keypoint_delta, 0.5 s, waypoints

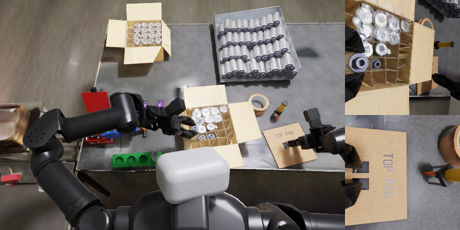R 547 1106 424, -8 94 33, 97 0 25, 22. L 82 966 430, 75 66 9, 17 -5 -98, 32. Camera 1153, -1 89 46, 100 1 0

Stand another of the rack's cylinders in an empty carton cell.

R500501499505500501496500499 L502497497497499533508495470
